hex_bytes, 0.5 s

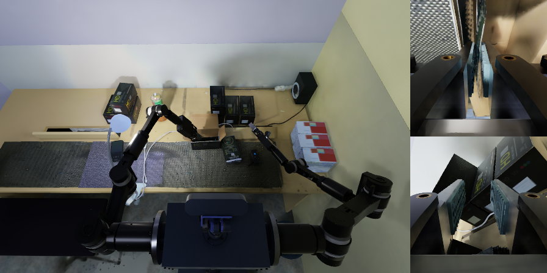R 274 1134 778, -42 18 89, 59 80 12, 27. L -58 1173 726, 48 87 7, -4 -6 100, 6. Camera 1300, -1 85 53, 100 2 0

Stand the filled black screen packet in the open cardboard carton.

800800800800800800ACA82A7F9835800800800F36
